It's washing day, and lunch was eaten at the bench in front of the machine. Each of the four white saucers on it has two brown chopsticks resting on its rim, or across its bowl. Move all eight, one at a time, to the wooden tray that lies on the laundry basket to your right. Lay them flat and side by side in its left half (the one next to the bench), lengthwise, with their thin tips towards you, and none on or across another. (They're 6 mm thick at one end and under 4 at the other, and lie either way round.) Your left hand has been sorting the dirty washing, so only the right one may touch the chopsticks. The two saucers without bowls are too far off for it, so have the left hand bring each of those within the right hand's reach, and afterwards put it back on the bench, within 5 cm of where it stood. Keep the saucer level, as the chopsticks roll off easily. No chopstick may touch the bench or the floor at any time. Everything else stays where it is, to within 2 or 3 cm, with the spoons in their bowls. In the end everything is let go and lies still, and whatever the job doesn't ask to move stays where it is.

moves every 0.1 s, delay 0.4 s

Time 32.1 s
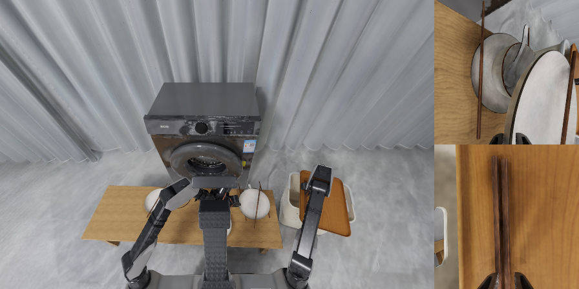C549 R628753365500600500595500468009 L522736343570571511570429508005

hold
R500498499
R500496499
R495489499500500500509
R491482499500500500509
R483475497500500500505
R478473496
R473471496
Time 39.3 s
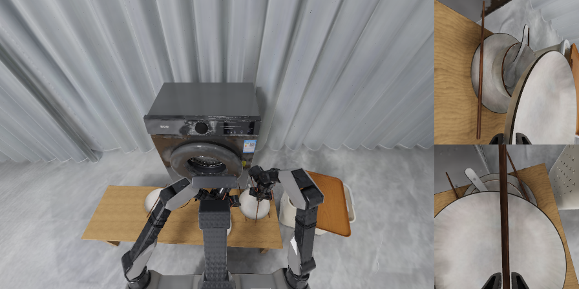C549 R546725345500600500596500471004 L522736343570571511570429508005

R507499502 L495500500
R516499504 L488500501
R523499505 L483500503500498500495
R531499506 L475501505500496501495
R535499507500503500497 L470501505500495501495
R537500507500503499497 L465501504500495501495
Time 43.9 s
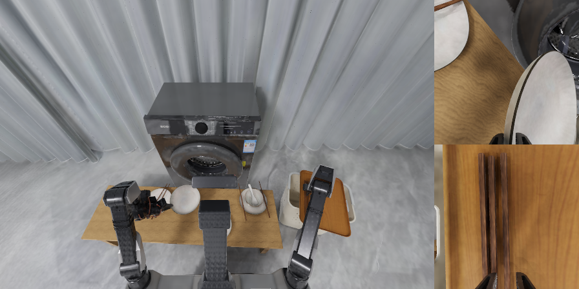C549 R630752363500600500595500468009 L425735343559570540561429535005

L499502497
L500502498
hold
hold
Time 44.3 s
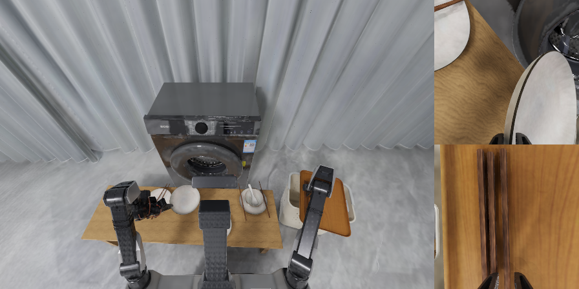C549 R630753362500600500595500467009 L425735342559570539560429536005

hold
hold
hold
R500498500 L497500500
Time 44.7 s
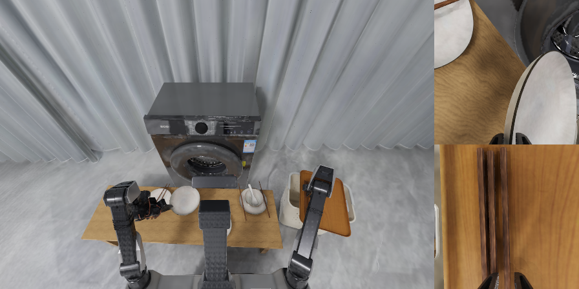C549 R630753362500600500595500468009 L425735342559571538560429537005

R499496500 L495500500
R494492497500500500513 L488500499500498500495
R489489496501500499513 L484500499
R480487493501500500507 L476501497499496500495
R472488492502499501500 L472500496499495500495
R467489490 L466500496500494500495
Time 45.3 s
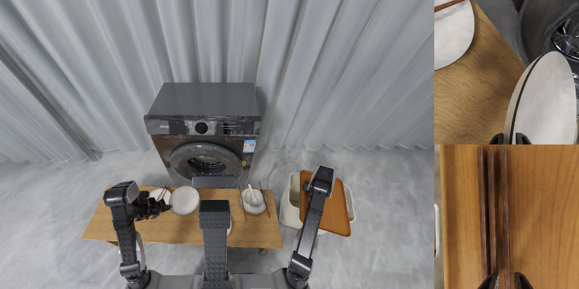C549 R629753362499600499595500468014 L423735342560570539560429537005

R465490489502499501500 L464500496500495500495
R465490489503498501500 L462502496499494501495
R465490488503498501500 L462501496499493500495
R465490488502499501500 L462501494499494499495
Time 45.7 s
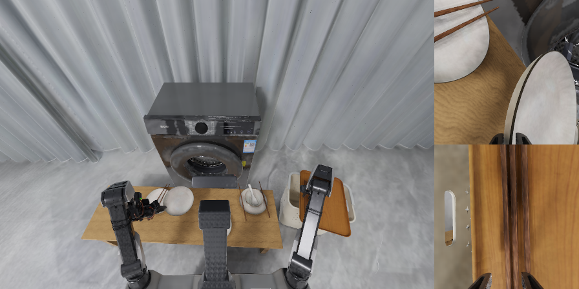C549 R620750358498600500595502468021 L413735340558570542558428539005

R465491488502499501500 L462501493498494499495
R465491489503498502500 L462501493498493499495
R465491488503498502500 L463500494499493499495
R466491488503499501500 L464500493499493499496
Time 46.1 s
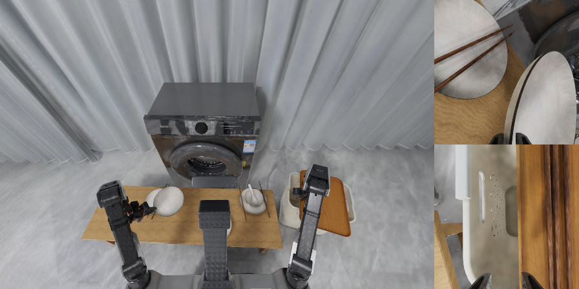C549 R607747354496600503595505469021 L399735338555570546557428541005

R465491487502498501500 L464500492499494499495
R465493487502498501500 L464500492498494499495
R465494488503498501500 L463501492498493498495
R465496487503498502500 L464501492499493498495
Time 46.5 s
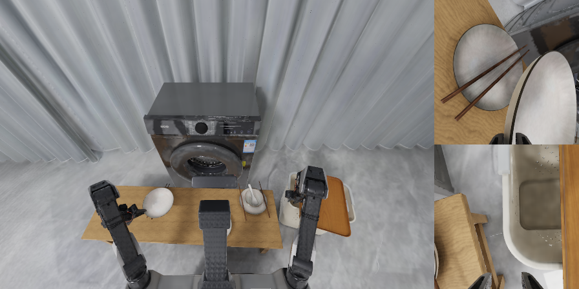C549 R594745349494600506595508470021 L385735336552570549554429545005

R465497487502498502500 L464501491499493498495
R466497487502498501500 L465503490499494499495
R465497487503498502500 L465504490499494499495
R464498486503498502500 L467508490499494498495
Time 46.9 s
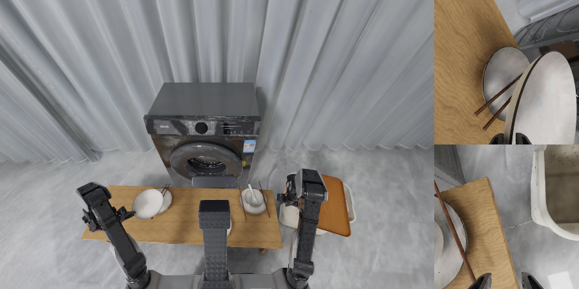C549 R580743345491599509595511471021 L370735333549570552551429549005

R465498486502498502500 L468511490499494498495
R465498486502497502500 L469514490499494498495
R465498487502497502500 L470515490499495498495
R465498486502497502500 L471517490500495498495
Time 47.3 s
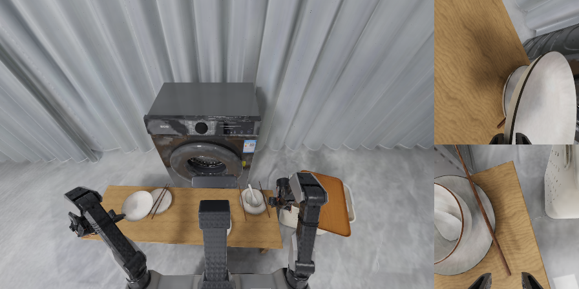C549 R567743340489599511595513472021 L357737330545571554549429552005

R465498486502498502500 L472519489500495498496
R465499485502498502500 L472520489499495498496
R465499485502497502500 L472520489499495498496
R465500485502497502500 L474518490499495498495
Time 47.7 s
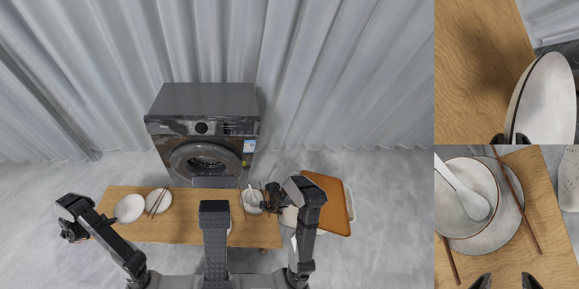C549 R554743335487598513595516474021 L344743327542571557545429554005

R465500484501497502500 L477516490499495498496
R465501484501497502500 L481513492500496498495
R465501485501498502500 L485510493500496498496
R465501485502498502500 L490507495499497498496
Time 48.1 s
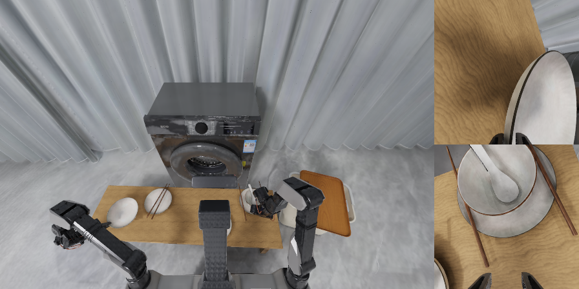C549 R540742331484597517595519475021 L333751324539571559543429556005

R465501485502497502500 L494503496
R465503486502497502493 L498500498
R466506487502498502493 L500499498
R469509487 L501499498
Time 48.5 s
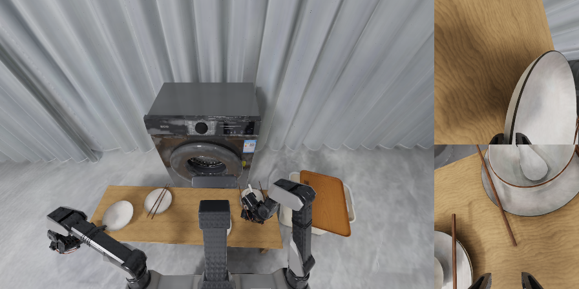C549 R527743325482597518595522477021 L326756322538570560541429557005

R474510489501498501500 L501499498
R479510491 L501498498
R488506494 L501499499
R490505496 L500499499
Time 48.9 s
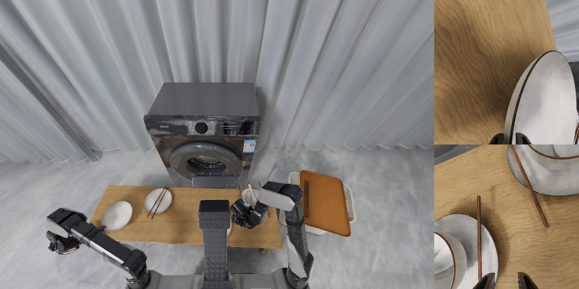C549 R514745320480596520595525479014 L326756322538570560540429558005

R490504497501500501500
R490504496
R492504496
R492503497501499501500
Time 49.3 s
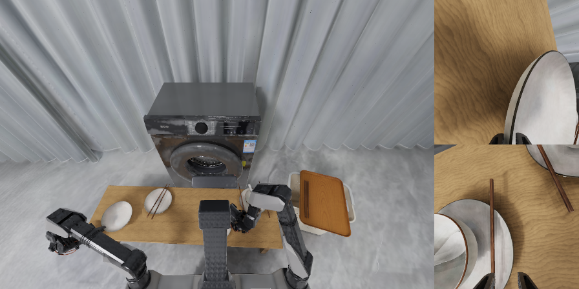C549 R509747318479596520595525481014 L326756321538570560539429558005

R494502499
R494502498
R493502498
R494502498
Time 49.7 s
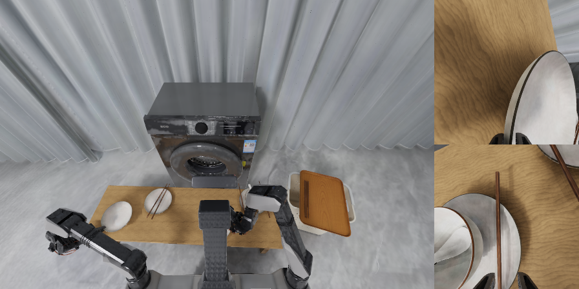C549 R505749317477595521595527481014 L326756321538570560539429559005

R497501499
hold
hold
hold
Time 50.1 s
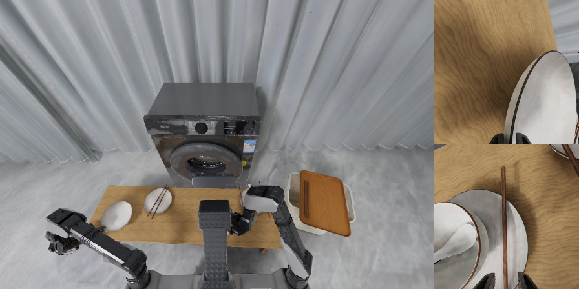C549 R503750316477595521595527482014 L326756321538570560539429559005

hold
R502501503501500504500
R504502506502500507500
R509507508501501507500
R508510510501501508500
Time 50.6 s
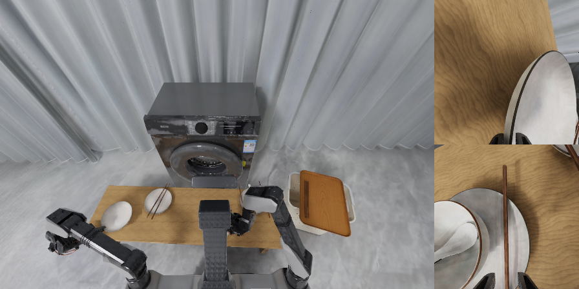C549 R503750316477595521595527482014 L326756321538570560539429559005

R505516510501501505500
R502521507
R497524504 L500506500
R495524504 L500512500
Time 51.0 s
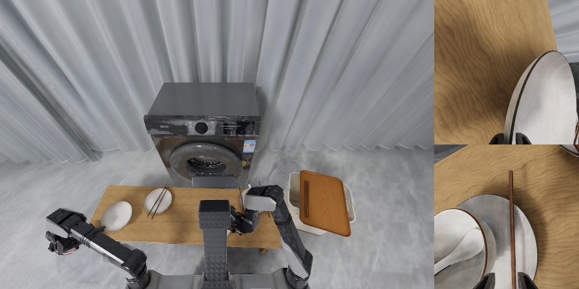C549 R502751320465590525590540483014 L326756321538570560539429559005

R494520505 L501518501
R496518504 L502520501
R497512503 L504517502
R499508502 L503514502
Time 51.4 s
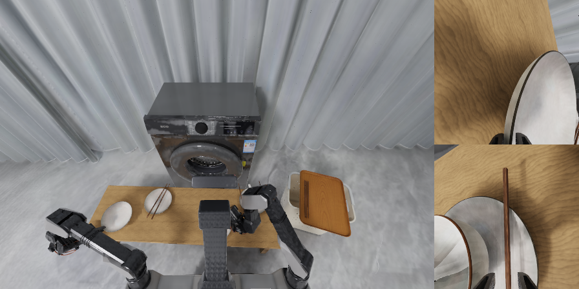C549 R502758322464590525590540483014 L325757321537571560539429559005

R499504502 L502510502
R500502502 L502508502
R501501502500500501485 L502505502501500500514
R501501501500500501485 L502503502501501500512
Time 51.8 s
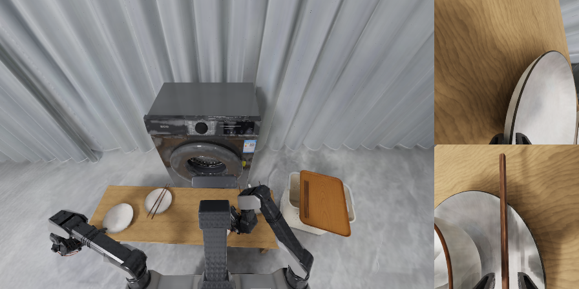C549 R500763323465590524590540483014 L325763321537571560539430559005

R502501501 L502503501500501500508
L502503500
L502504500
L502504500
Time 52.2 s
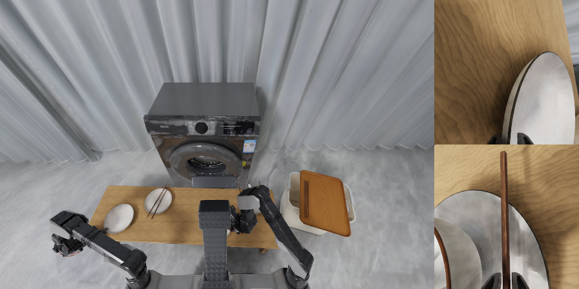C549 R500764324464590525590541483004 L325764321537570561538428558016

R502498500 L501501498
R503495499 L499498496
R506486496 L495489490
R508477494 L490481484
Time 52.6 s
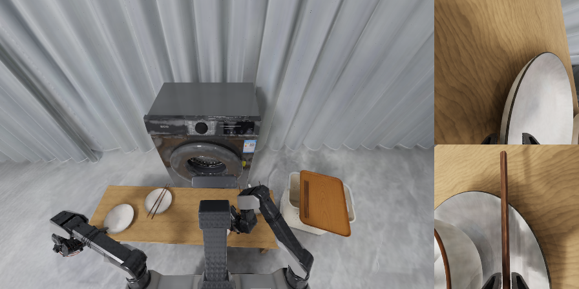C549 R500764324463590525589541483004 L325764321537570562538428558016

R511464492 L486472480
R512456490 L486467480
R511457492 L489466485
R508462494 L492466489
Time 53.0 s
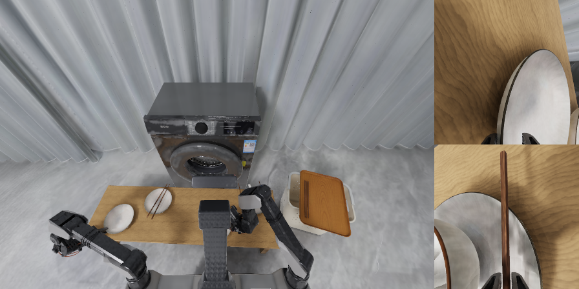C549 R503760322465590524590540482004 L325760319539569561539428557016

R504477497 L496479494
R499488499 L497491498
R499496499
R499498499
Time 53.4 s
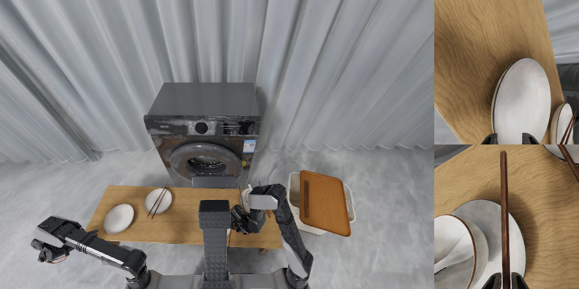C549 R508747318465591524590540482004 L321748313539569561538428558016

R499498499
R499498499
R499498499
hold
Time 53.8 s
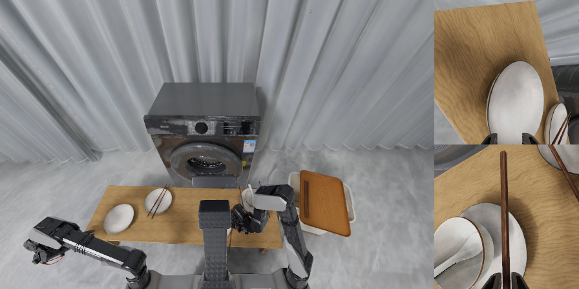C549 R508744319464590525590541483004 L320745313537570561539428558016

hold
hold
hold
R503500501
R507500503500500499497
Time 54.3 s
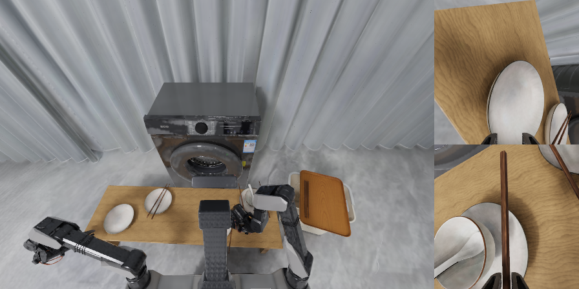C549 R508744318463590525589541483004 L320745313537570561539428558016

R516499506499501498497
R523498509499502497497
R529498512500502497497
R532498514500502498497
R536498514499503497497
R536498514500503497497
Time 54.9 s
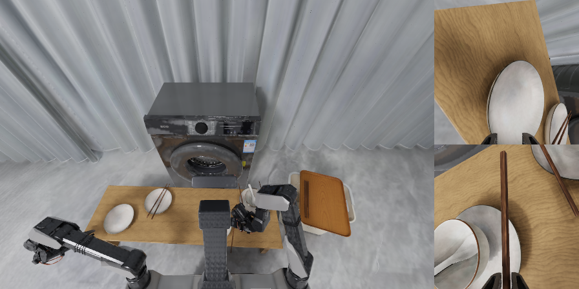C549 R513743320466591524591538482004 L320745313537570561539428558016

R535498515500502497497
R536499515500502497497
R536499515500503497497
R536499514500504497497
